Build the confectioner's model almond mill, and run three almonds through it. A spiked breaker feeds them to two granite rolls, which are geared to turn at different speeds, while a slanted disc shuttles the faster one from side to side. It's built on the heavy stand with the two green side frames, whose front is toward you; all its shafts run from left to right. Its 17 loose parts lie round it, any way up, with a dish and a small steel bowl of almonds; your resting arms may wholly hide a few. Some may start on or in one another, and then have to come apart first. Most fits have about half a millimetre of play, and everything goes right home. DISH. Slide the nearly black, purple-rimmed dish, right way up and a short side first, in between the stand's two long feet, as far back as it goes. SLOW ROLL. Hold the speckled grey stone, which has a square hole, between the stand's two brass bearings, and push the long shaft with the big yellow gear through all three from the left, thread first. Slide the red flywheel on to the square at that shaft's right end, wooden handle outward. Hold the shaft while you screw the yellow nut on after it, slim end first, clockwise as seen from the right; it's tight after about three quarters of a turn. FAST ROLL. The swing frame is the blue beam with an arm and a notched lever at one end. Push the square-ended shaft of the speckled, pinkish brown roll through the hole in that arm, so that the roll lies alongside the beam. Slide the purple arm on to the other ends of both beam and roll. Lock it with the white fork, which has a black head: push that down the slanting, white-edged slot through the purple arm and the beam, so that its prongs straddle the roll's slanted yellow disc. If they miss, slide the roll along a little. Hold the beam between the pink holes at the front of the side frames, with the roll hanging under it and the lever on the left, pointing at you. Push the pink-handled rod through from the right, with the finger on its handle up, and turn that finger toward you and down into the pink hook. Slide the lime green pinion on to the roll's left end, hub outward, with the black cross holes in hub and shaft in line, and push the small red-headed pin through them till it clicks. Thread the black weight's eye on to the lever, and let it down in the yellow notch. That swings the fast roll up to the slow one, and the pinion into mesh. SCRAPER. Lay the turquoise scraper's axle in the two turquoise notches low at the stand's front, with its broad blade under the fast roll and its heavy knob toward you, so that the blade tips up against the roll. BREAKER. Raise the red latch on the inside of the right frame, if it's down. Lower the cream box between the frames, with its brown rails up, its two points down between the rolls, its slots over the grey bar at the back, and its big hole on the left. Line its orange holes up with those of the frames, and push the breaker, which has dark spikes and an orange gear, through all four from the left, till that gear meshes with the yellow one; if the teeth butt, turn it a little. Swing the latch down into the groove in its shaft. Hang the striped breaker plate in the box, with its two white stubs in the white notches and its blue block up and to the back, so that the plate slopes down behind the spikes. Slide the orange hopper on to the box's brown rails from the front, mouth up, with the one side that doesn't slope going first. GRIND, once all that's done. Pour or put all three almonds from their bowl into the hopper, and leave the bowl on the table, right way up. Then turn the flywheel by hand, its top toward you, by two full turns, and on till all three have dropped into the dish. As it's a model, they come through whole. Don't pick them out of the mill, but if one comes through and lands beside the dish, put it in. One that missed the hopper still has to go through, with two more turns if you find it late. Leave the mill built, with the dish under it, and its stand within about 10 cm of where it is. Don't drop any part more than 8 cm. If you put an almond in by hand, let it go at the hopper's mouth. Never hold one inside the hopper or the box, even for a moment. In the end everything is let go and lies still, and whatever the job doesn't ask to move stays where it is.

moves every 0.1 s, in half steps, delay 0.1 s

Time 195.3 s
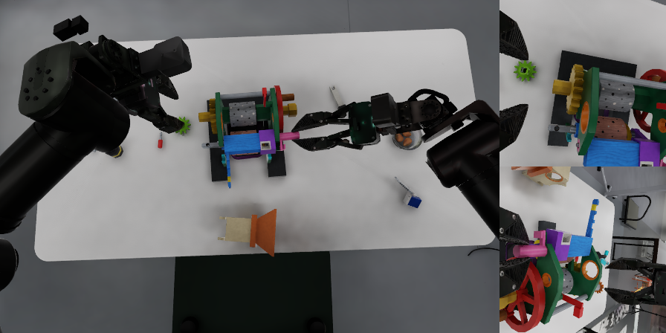C580 R518675298412548499494491599016e606623221 L455678314529596504522498402056e399614239

L460550514503498506500
L452562513503494508500
L469540505
L480538500
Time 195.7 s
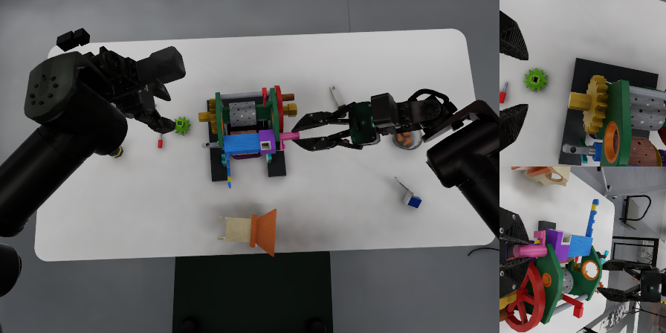C580 R518675298412548499494491599016e606623221 L449688316525596507524501403056e399617237

L481542506
L481546504
L488536503
L496524502
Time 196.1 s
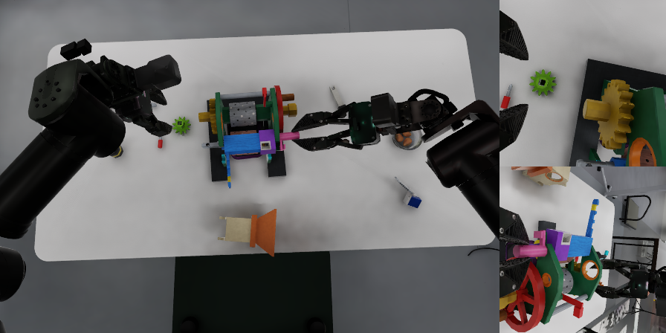C580 R518675298412548499494491599016e606623221 L445695317525597507524501403056e399619236

L502518502
L506516503
L506516501
L504516500
